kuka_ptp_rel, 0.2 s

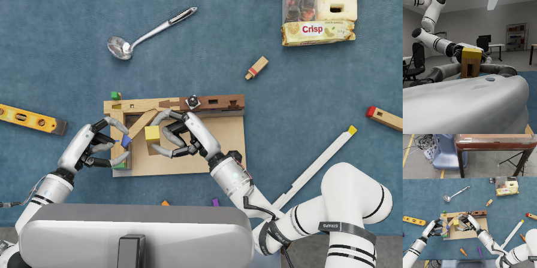R joints 66 -95 -2 -104 -51 78 44, 355 57 254, -11 98 15, 99 13 -9, 28, tips 4 98 118, -9 123 147, -17 78 93, -35 75 87, -51 83 81. L joints -42 -68 7 -122 60 72 -29, 345 121 233, 13 -99 -10, 98 14 -15, 38, tips -1 88 124, 19 121 151, 18 81 75, 34 84 74, 51 87 68. Camera 226 -42 1136, 15 0 -99, 0 -100 0

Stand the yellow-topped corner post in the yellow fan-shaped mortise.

R: PTP_REL {A1 -0.03, A2 -0.32, A3 -0.02, A4 0.42, A5 -0.04, A6 -0.05, A7 0.08}
R: GRIP(0.0)
L: PTP_REL {A1 0.33, A2 -1.28, A3 -0.51, A4 -0.39, A5 -0.60, A6 0.81, A7 0.38}
L: GRIP(44.2)
